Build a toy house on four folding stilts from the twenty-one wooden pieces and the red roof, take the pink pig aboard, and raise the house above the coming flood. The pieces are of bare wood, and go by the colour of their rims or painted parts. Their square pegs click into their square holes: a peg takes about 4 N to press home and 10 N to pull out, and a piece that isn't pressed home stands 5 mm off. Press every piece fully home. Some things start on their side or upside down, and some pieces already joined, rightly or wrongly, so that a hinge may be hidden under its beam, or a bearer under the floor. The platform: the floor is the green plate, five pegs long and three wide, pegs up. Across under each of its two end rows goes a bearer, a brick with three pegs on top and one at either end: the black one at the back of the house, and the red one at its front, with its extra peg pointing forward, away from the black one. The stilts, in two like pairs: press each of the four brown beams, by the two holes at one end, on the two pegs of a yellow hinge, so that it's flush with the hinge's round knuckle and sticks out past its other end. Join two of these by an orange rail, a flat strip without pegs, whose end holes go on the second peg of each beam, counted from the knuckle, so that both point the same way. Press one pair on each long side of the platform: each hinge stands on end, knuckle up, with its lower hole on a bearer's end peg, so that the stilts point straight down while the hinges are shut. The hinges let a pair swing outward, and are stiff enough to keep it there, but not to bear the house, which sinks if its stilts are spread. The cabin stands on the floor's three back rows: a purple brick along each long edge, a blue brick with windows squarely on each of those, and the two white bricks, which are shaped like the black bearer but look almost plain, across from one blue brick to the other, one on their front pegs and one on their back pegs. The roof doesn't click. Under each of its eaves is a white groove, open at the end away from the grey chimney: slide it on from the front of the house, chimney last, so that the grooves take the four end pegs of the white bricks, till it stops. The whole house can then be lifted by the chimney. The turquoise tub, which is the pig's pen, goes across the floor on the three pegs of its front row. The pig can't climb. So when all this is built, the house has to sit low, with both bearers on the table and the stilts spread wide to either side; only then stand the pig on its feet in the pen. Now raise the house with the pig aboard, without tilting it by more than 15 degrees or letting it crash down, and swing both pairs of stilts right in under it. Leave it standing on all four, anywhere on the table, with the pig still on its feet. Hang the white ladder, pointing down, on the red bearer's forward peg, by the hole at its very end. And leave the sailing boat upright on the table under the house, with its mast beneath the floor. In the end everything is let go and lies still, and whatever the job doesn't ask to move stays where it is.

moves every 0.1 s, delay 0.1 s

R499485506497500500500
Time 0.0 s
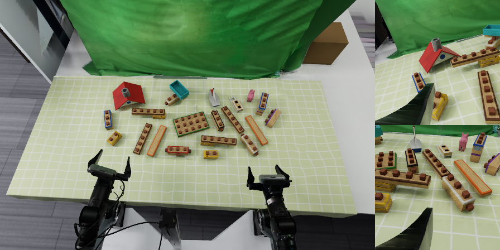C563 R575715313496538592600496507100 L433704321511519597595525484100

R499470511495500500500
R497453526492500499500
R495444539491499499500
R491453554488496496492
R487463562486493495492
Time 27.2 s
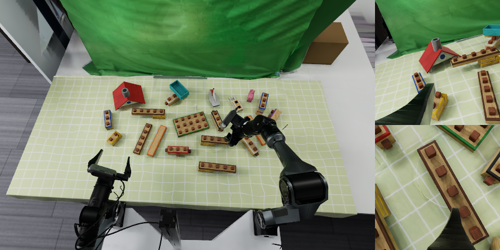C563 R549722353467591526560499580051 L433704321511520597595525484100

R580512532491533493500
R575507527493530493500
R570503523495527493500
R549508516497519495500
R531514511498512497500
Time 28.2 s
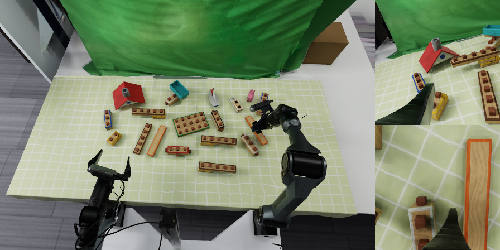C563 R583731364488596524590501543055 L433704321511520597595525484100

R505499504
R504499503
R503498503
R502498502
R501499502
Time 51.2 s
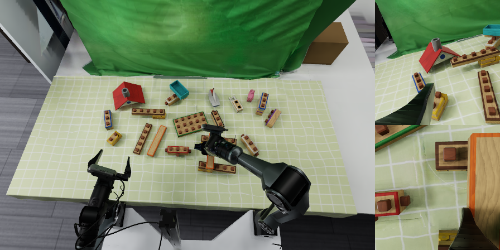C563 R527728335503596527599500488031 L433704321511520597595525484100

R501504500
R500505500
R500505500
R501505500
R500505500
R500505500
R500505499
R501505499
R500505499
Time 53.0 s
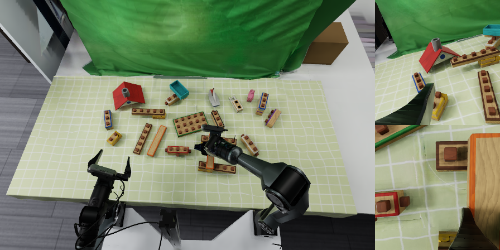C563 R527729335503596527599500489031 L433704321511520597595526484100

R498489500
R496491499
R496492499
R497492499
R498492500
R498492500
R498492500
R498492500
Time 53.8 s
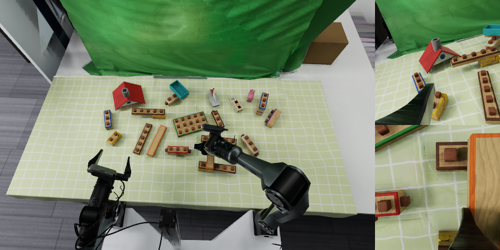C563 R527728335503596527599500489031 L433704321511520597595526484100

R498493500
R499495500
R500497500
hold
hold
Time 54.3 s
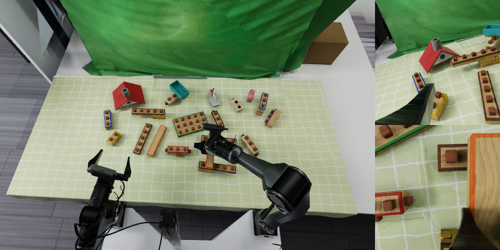C563 R527727335503596527599501488031 L433704321511520597595526484100

hold
R502486499
R505473498499500499490
R512462493
R518458487
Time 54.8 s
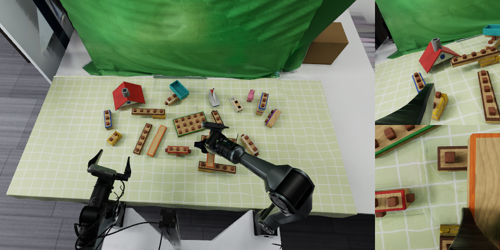C563 R527721334503596527599501489031 L433704321511520597595526484100

R520465486
R519472488
R512485493
R507494497
R503499500
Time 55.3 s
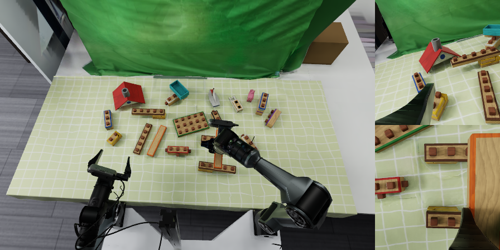C563 R533708329503596527599500489031 L433704321511520597595526484100

R502501501
R501501502
R501500502
hold
hold
hold
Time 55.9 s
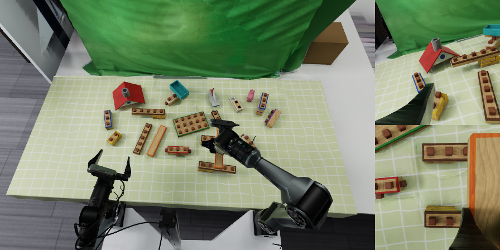C563 R533708329503596526599500489031 L433704321511520597595526484100

hold
R513494509504500504490 L500491506497500500500
R526488518507499507490 L501481512493500501500
R543480526513499509490 L503470526489501501500
R554475530518498509490 L505463536487501502500
R562471527523499505490 L524475543483510505494
R566468523527499502490 L543487545480520507494
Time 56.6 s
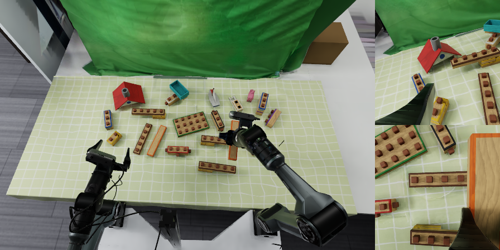C563 R550700338495591541599511488031 L435695330512533593594525479098

R567466515529501497490 L560504536477527509491
R568464509530502492490 L570513528478531511494
R562466502527504489490 L576519517479532510492
R556469497524505487490 L577521510481532509494
R544475495519505488490 L576524502483531509491
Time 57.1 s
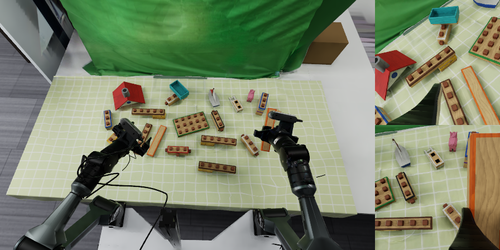C563 R579686341504570572599507487031 L461697342537562569573527437085

R534480494515504489490 L576526497484531509493
R519488497510502493490 L575529489485530508491
R508494500506501496490 L574529484486530507494
R501498502503500499490 L571531478487530506492
R500499502 L569532473488529506494
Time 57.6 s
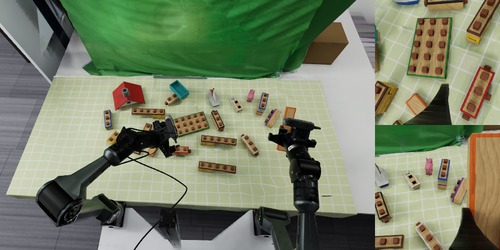C563 R590680338515557581598498483031 L491709339550580534535517408071

R500499502 L566533467488528505491
R499499502 L563534463488527505493
L554532463490525504495
L546529464491522503500
L533526474493515502500
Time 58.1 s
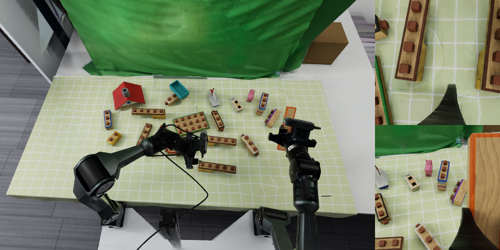C563 R590680338516556581598498483031 L516724325550587502497505400059

L524524483495508501500
L513515491497504500500
L508507496
L505500499
L505499500
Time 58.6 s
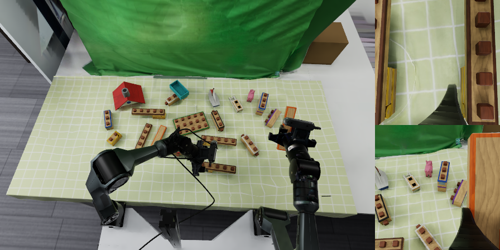C563 R590680339516556582598498482031 L522731320547588493486500401059

L504499500
L504499500
L503499500
L502500499
hold
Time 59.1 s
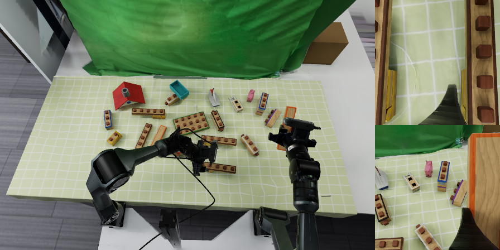C563 R590680339516556581598498483031 L523731320548587492486499401059

hold
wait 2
L504507499
L509514497499499499500
L511520497
L511523498
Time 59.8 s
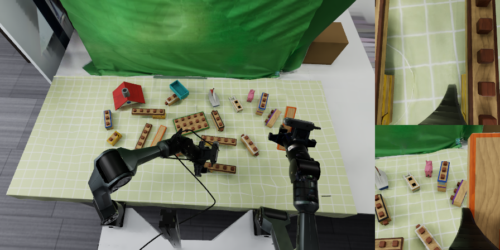C563 R590680339516556581598498483031 L525734319549587492486499401059

L508522498
L506520498
L504516498
L502513498
L500508498500500501491
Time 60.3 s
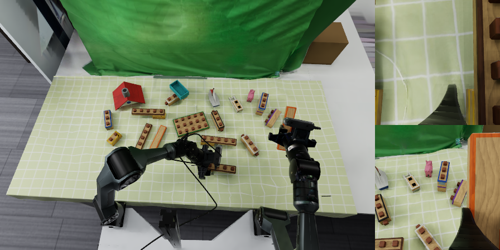C563 R590680339516556581598498483031 L529741319550586492487499401059

L499504498500500501491
L498502498
L498502499
L497502499
L497502499
L497502499500500501460
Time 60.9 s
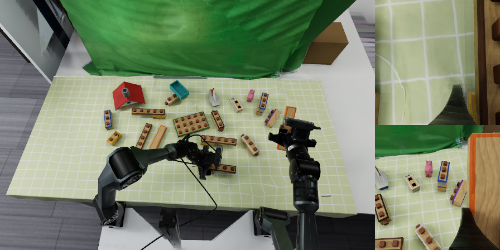C563 R590680339516556581598498483031 L529742318550586493486499401050

L498502499500500501460
L498502499500500500465
L498501499500500500469
L498501499500500500469
L498501499499500500469
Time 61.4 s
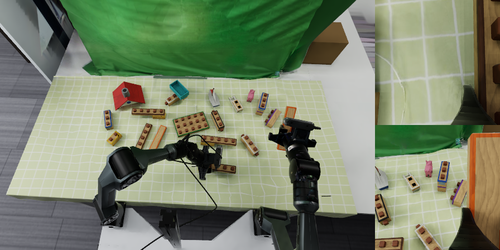C563 R590680339516556581598498483031 L529743318550586493486500401031

L498501499
hold
hold
hold
hold
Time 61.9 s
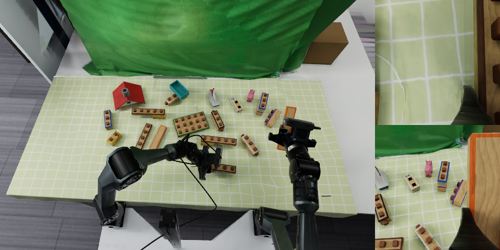C563 R590680339516556581598498483031 L529742318550586493486500401031

hold
L499489501
L500476503
L498463505500498500490
L499451510502497499490
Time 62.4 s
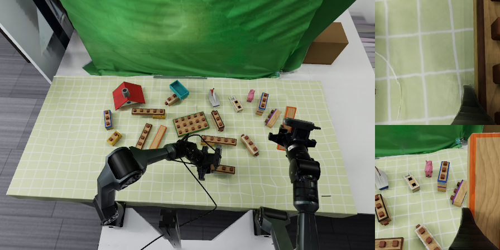C563 R590680339516556581598498483031 L528741317548587491486497401031

L504462509504497497490
L507480505505498497490
L508490504504499497490
L507491505504499497490
L507490505503499497490
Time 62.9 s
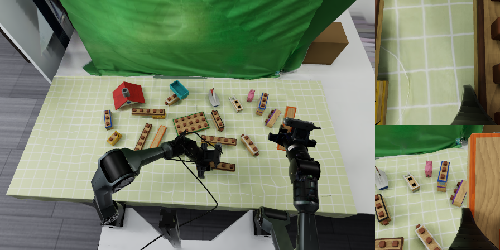C563 R590680339516556581598498483031 L527734318547588492488497401031

L506490505503499497490
L506490505503500497490
L507490505503500497490
L506491505503500498490
L506491505503500498490
L504492504
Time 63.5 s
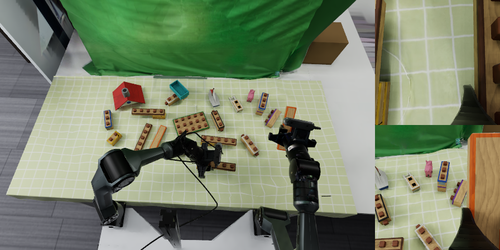C563 R590680339516556581598498483031 L527734318548587493488499401031

L502495503
L501498501
hold
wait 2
L502517498498500499490
L503534496497499498490
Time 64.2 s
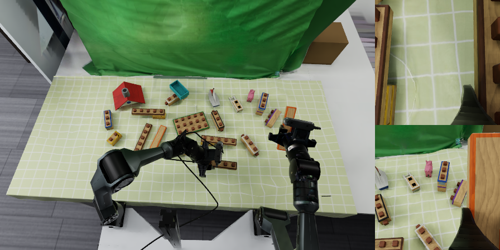C563 R590680339516556581598498483031 L528732319550587495488501401031

L502533495
L498528495497500501490
L497518496498500502490
L497513496
L497512496
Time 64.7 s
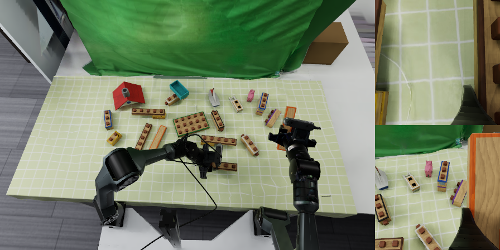C563 R590680339516556581598498483031 L530738319552585495490500401031

L496513495497501502490
L496513495497501502490
L496513495497501502490
L495512496497500502490
L495511496498500502490
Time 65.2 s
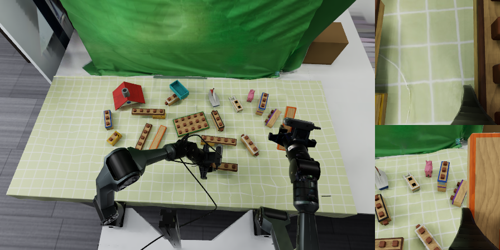C563 R590680339516556581598498483031 L530739319552585495489500401031

L495511496498500502490
L495511496498500502490
L496509497
L498505499
L499502500
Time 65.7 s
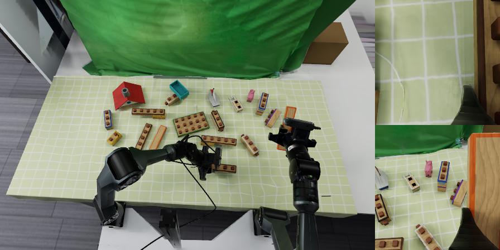C563 R590680339516556581598498483031 L529742318551586493489499401031

hold
hold
L500500500500500500515
L500500499500500500515
L500500499500500500512
hold
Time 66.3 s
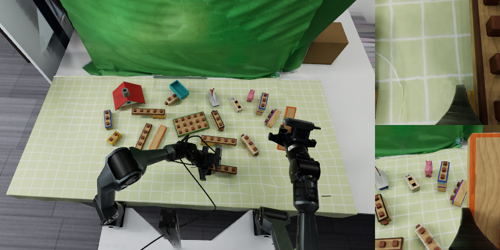C563 R590680339516556581598498483031 L529742318551586493489499401044

R485508504495497504490 L493484502
R471517508489495509490 L486469504499499500500
R451527509481493513490 L491447512503498496500
R439534509475493514490 L498433520506496491500
R432538501471494511490 L487435533507489491500
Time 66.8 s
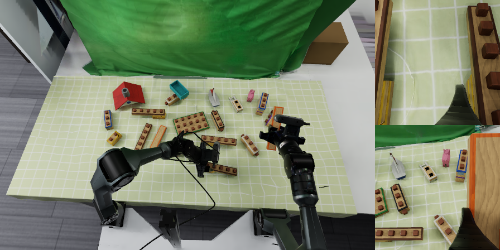C563 R578685341503566575599506490031 L527732320553585495490500400045

R430539495470496508490 L471442543507482492500
R432538485471499502490 L452456546504476496500
R433536479472500498490 L441466544502473498500
R442531474477502494490 L433474538500471499500
R450528472480502491490 L429477535500470499500
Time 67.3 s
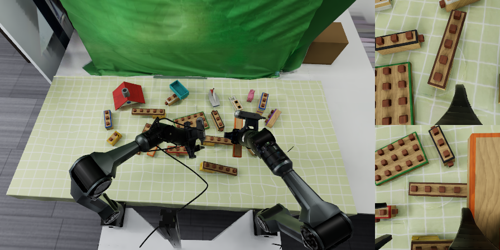C563 R548701338492590543599512493031 L513712338559579518520507402045

R463521475486503490490 L427477529501469498500
R473516479490503491490 L425477526502469498500
R487509488494503493490 L423478520502468497500
R496505495497503495490 L422478517503467497500
R502502498498502497490 L421479510504466496500
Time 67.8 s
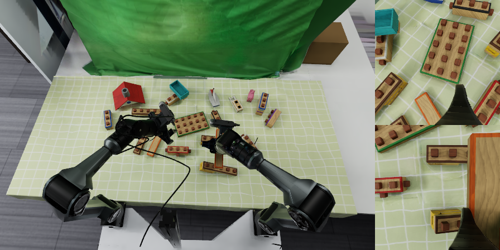C563 R533708330500596528600502491031 L483704351547577542560506421045

R503501499498501498490 L420480505505466496500
R503501500 L419481498506465495500
R502501500 L419482494506464495500
R502501500 L421483486507463495500
R502501499 L422484481508463495500
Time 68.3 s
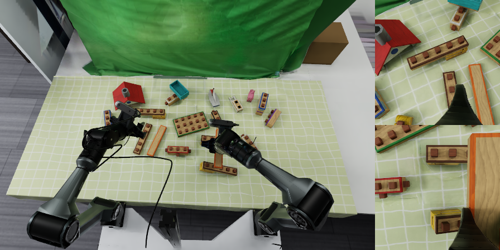C563 R533708330502596528600501491031 L450697352525572565591504460045

L426494472507463495500
L430503467506464496500
L452520467500473497500
L472533471495483498500
L488534478493492499500
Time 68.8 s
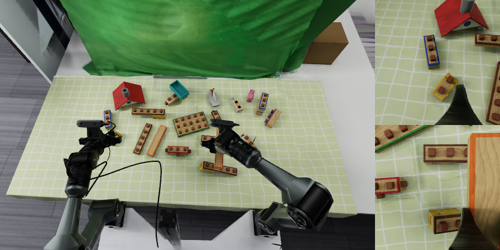C563 R533708330503596527600500490031 L423700341496569572600499506045

L495529484493496499500
L497514492497498500500
L498503497
L498498500
L498496501
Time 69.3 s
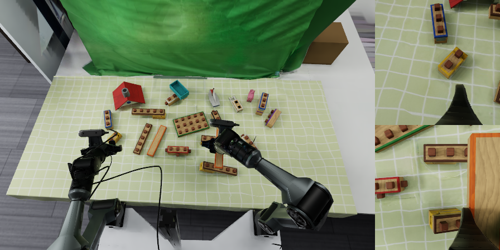C563 R533708330502596527600500490031 L422710335494576565599498511045

L498496501
L498496501
L498497501
L499498501
hold
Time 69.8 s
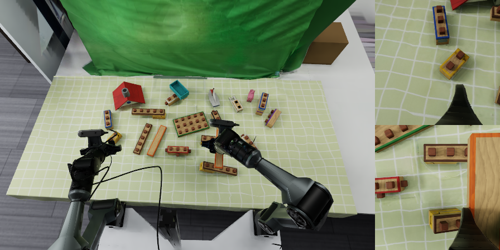C563 R533708330502596527600500490031 L421709335493575566599499512045

hold
hold
hold
R493512504501499500490
R487524508501498499490
R482537509501496500490
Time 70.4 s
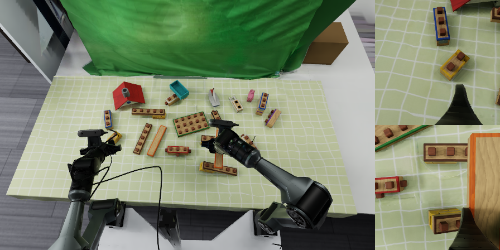C563 R533710330503596526600500490031 L421709336493574566599499512045

R480545510501495500490
R487541509502496500490
R495534508502497500490
R500520505
R500510503
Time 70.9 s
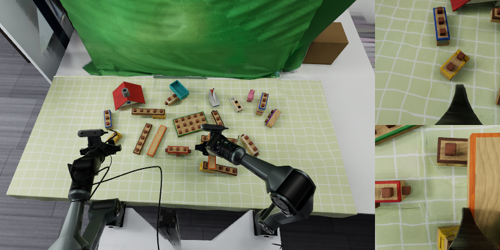C563 R528725333502596526600499496031 L421709336493574566599499512045

R501504502
R501502502
R502503501
R502503501
R502502501
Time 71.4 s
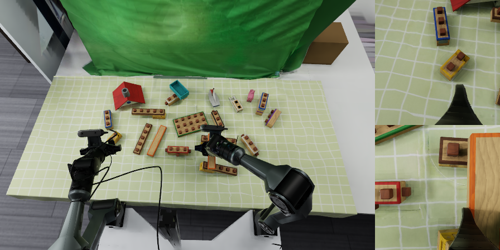C563 R527726334502596527600499496031 L421709336493574566599499512045

hold
hold
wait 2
R501503501
R503506503
R502506502
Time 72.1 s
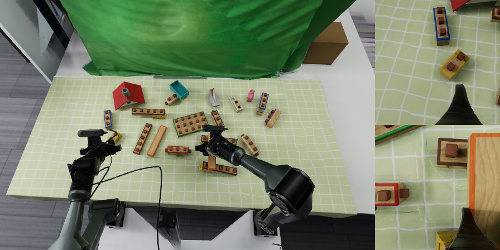C563 R528727334502596528600499496031 L421709335493574566599499512045

R501505501
R500503500
hold
hold
hold
